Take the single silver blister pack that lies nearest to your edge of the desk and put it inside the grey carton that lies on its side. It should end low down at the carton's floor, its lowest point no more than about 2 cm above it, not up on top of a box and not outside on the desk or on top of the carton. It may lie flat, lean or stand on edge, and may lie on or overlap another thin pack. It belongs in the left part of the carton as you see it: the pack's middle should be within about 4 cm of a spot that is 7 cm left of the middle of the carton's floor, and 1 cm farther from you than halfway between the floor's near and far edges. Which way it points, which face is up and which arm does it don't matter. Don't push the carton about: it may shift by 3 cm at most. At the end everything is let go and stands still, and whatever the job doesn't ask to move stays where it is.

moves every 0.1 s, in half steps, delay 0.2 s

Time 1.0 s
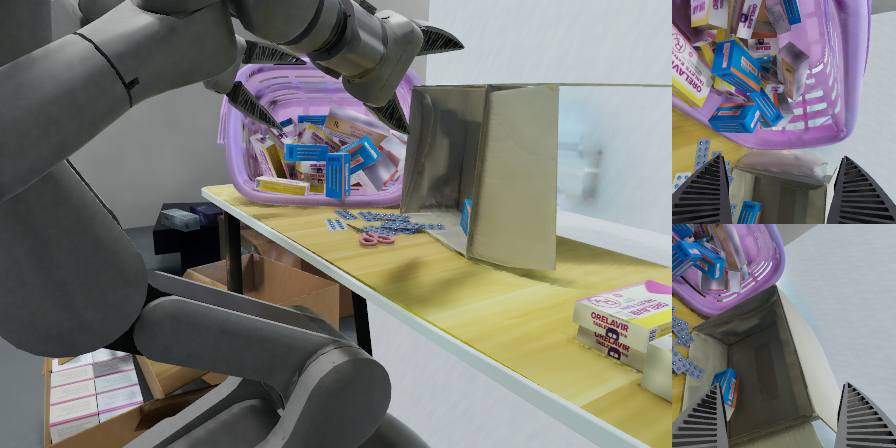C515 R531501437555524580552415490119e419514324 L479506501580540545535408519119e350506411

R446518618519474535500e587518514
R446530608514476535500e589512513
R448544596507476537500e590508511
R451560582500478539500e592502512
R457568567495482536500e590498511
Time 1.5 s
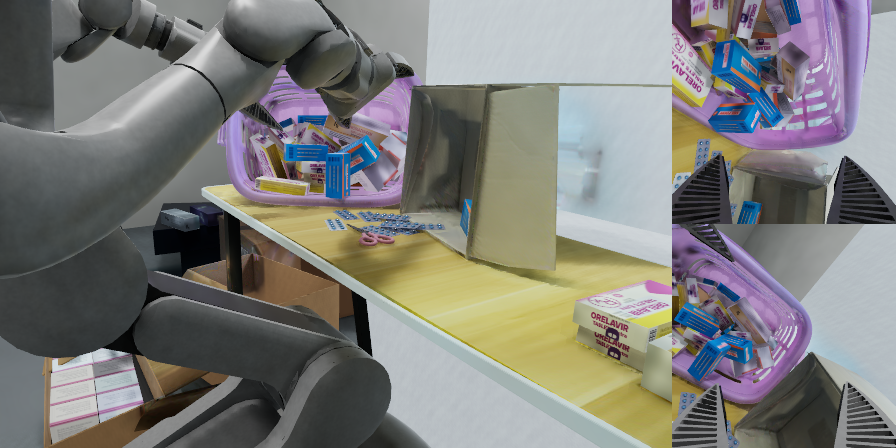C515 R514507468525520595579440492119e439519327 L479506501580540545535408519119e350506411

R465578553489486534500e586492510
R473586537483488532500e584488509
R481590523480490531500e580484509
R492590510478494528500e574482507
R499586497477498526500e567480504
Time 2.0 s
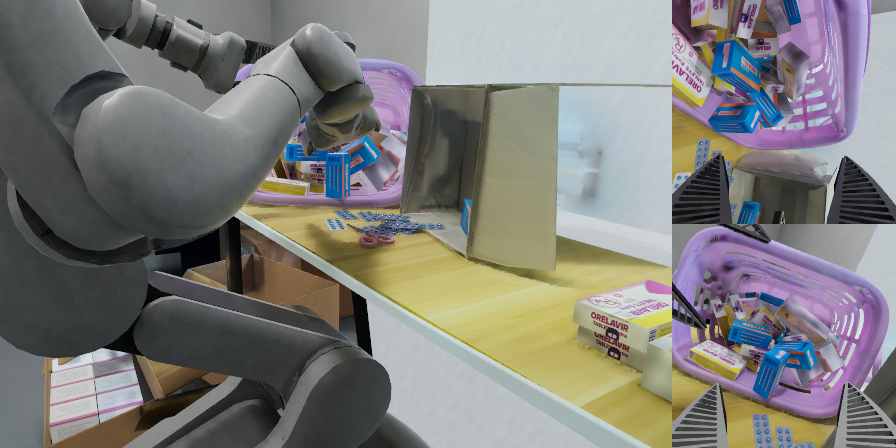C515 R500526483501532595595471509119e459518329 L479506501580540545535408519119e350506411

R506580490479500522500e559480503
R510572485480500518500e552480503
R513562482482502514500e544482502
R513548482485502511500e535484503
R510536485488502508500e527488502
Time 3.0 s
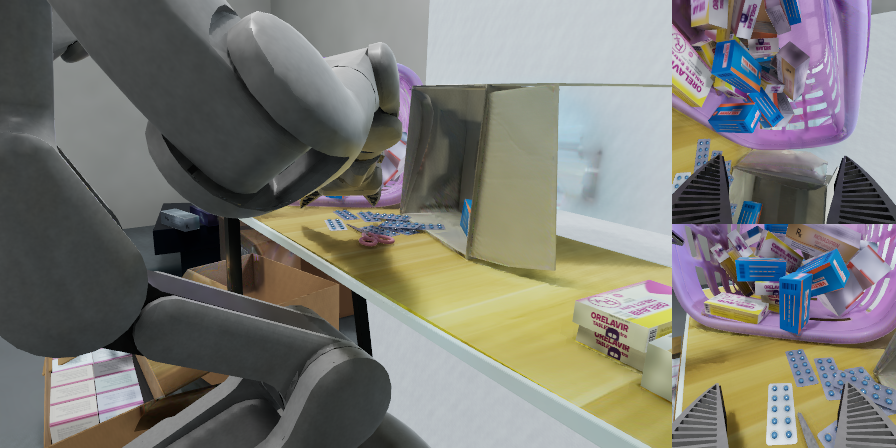C515 R499553479488553584599501514119e478511330 L479506501580540545535408519119e350506411

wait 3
R499502502500500500460
R500506506500498500460
R499508508500498500460
R501502509503498499472
R499502508503498499481
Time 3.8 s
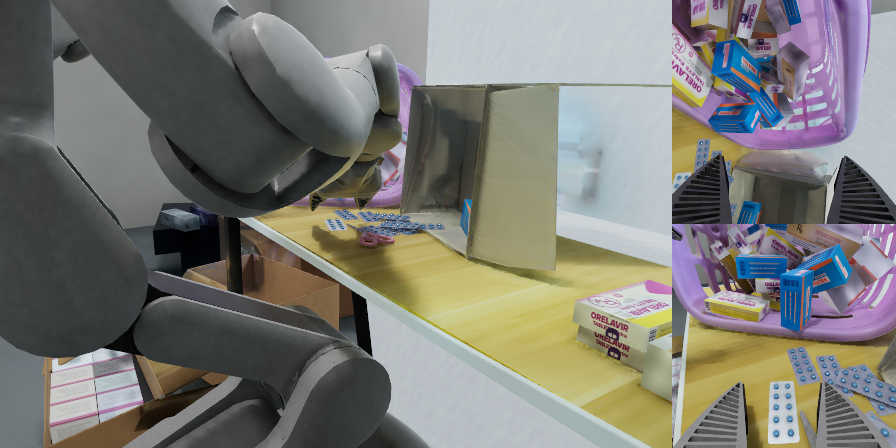C515 R499554479487553584599502514076e478511331 L479506501580540545535408519119e350506411

R499504508
R499504508
R499504508501498498500
R500504506
R500504506
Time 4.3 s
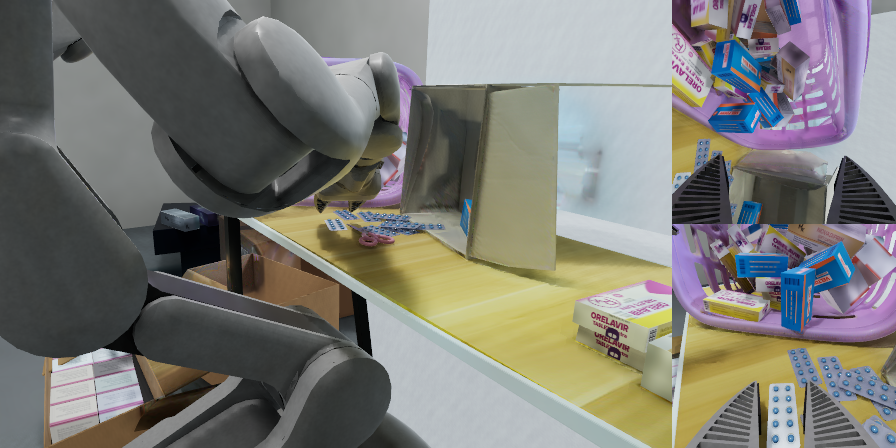C515 R498555481487553584599501515046e478512332 L479506501580540545535408519119e350506411

R500506506500496500500
R500506506
R504504506
R500506504
R499508504
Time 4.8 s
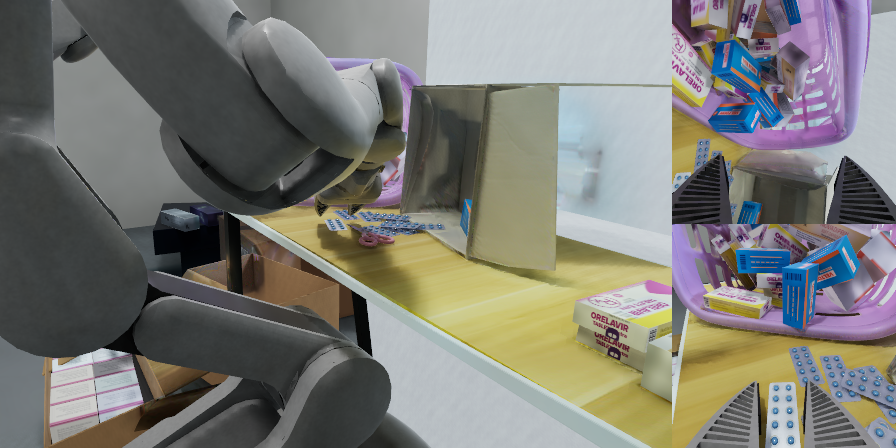C515 R498557482485553583599502516046e479511334 L479506501580540545535408519119e350506411

R499506504
R499506504
R499508502
R500506500
R500506500
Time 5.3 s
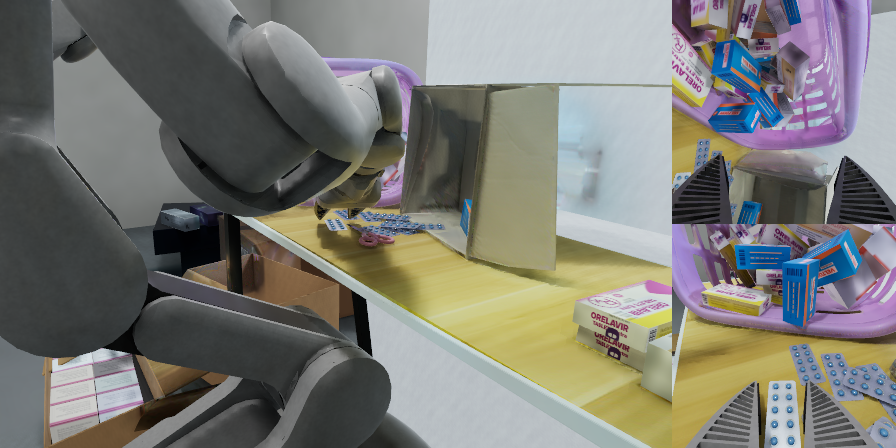C515 R498559483485553583599502516046e478512334 L479506501580540545535408519119e350506411

R498506499
R497506501
R497506501
R498506499
R498506499
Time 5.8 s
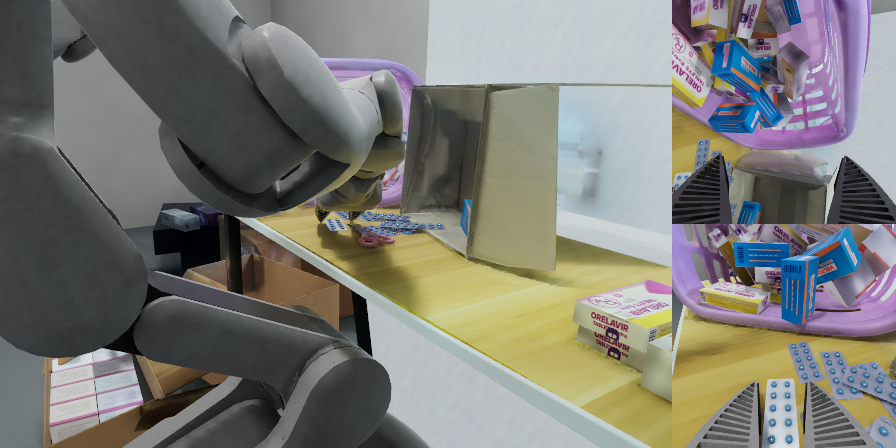C515 R499560483485553583599501516046e478512334 L479506501580540545535408519119e350506411

R496506499
R496508499
R496508499
R496508499
R496510499
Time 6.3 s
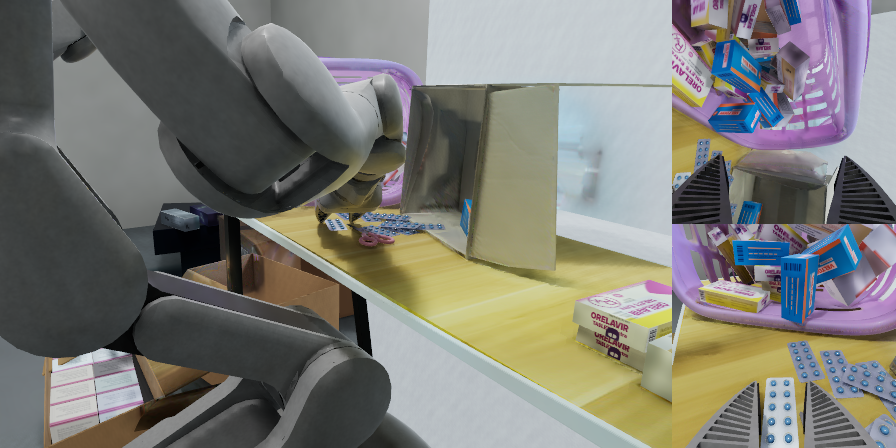C515 R499561483485553584599501516046e478512334 L479506501580540545535408519119e350506411

R496512499
R500500500
R500500500
hold
hold
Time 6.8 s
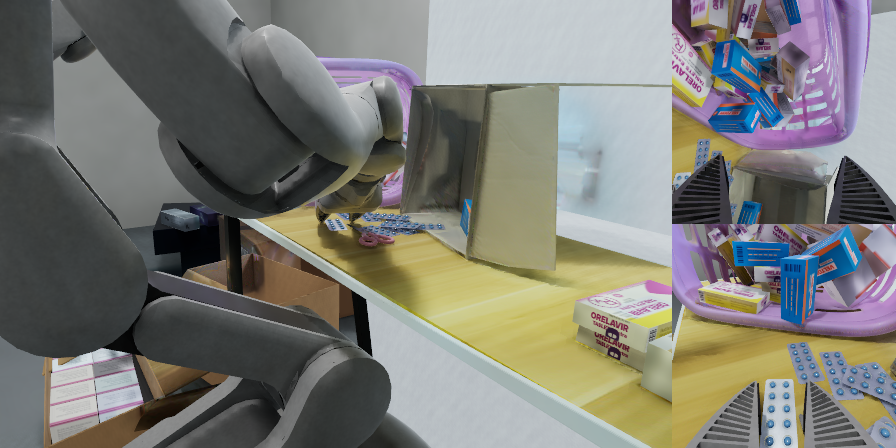C515 R499561484485553584599501517047e478512335 L479506501580540545535408519119e350506411

hold
R498502499
R500502500
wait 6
R501502498502500501495
R501502498502500501495
R501502498500500500492
R499502497500500500492
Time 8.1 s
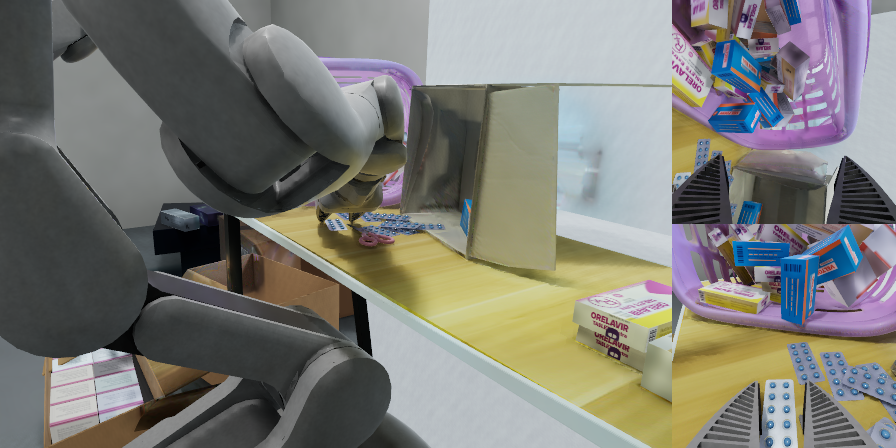C515 R499561484485553584599501517045e478512335 L479506501580540545535408519119e350506411

R498502499500500500492
R498502499500500500492
R496502499500500500492
R496502499500500500492
R498502499500500500492
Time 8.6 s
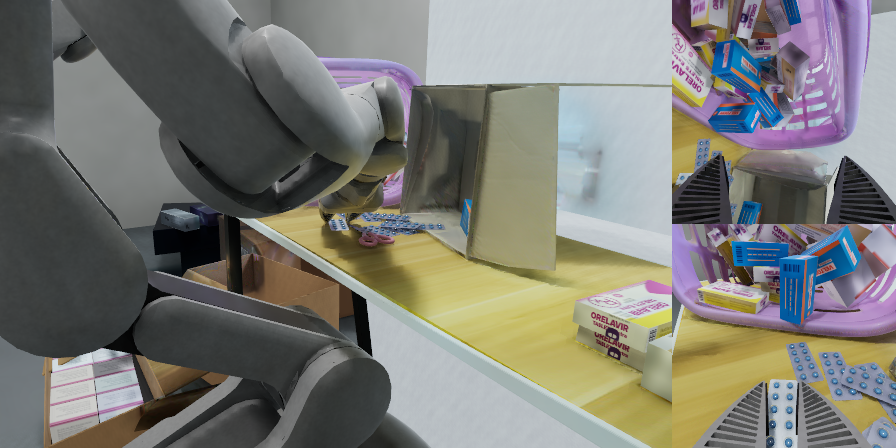C515 R499561484485552584599501517029e478512335 L479506501580540545535408519119e350506411

R498502499500500500495
R498502499500500500495
R498488499500500500506
R498474499
R502454501
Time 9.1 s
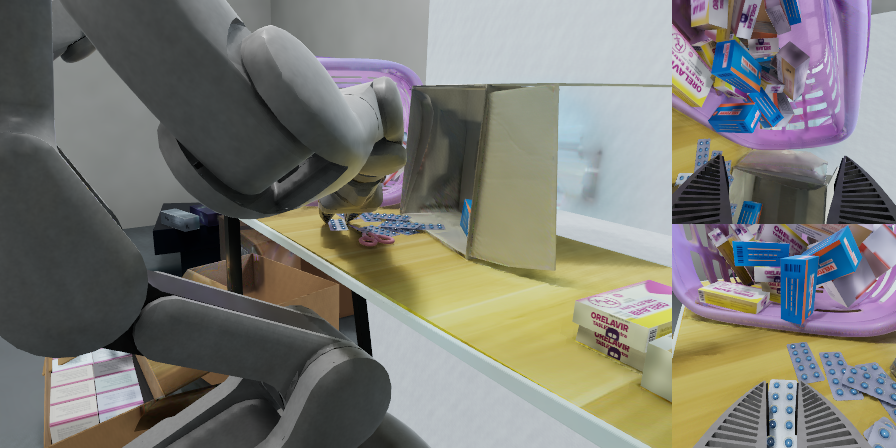C515 R499561484485552584599501517029e478512335 L479506501580540545535408519119e350506411

R506444502
R507460505
R507482505
R507492503
R505492504
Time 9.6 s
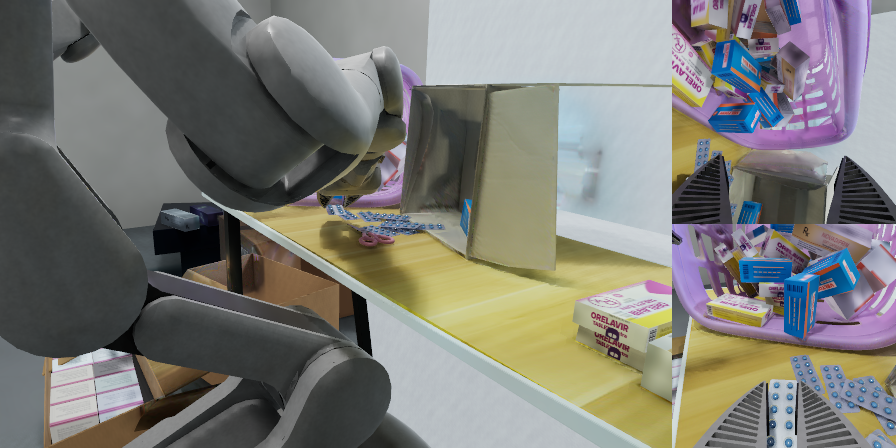C515 R498553483485553584599501517029e480511334 L479506501580540545535408519119e350506411

R505492504
R505490504
R505492504
R504496501
hold
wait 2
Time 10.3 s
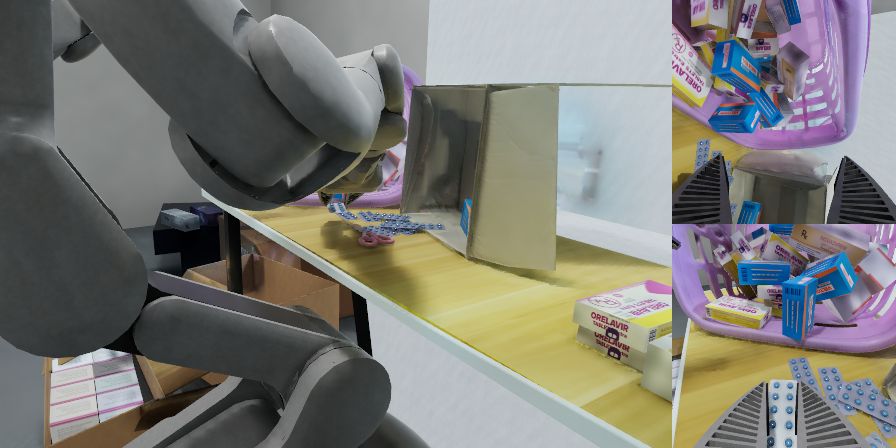C515 R499552484485552584599501517029e479511336 L479506501580540545535408519119e350506411

hold
R558494516503518499500e488508519
R686490529503556497500e464524559
R764512503500584500500e440532588
R702534475497572507500e443524575
R571536482496532509500e469512537
R503518497499506504500
R496506499
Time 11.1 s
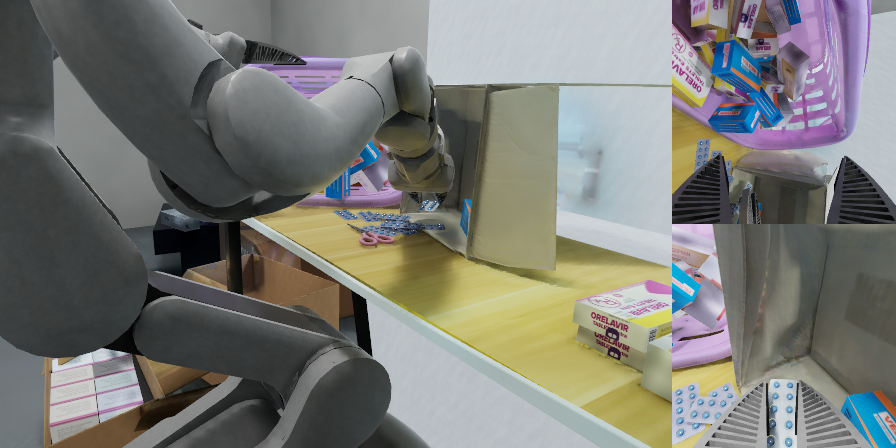C515 R543552484526551582595500469029e472515348 L479506501580540545535408519119e350506411

R499506497
hold
hold
R507504505500508500500
R514506509500516500500
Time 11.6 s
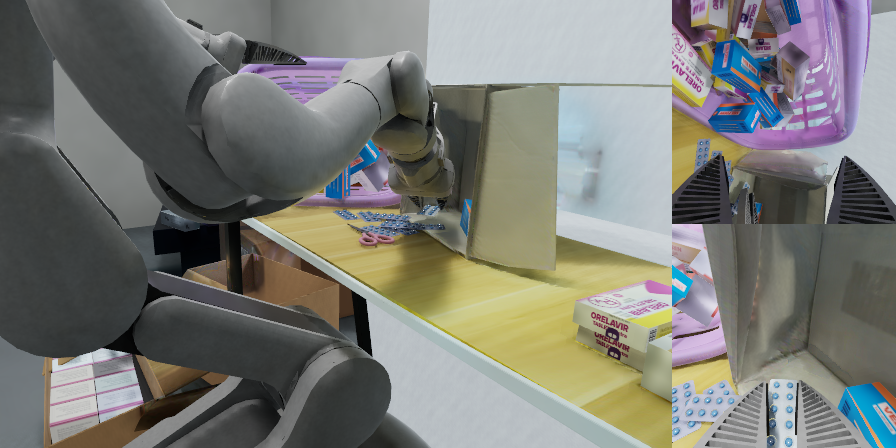C515 R543554483527552581595501468029e471516349 L479506501580540545535408519119e350506411

R511510511497518501500
R509512510497516501500
R507510509499514502500
R503512508499512502500
R504512506499512502500
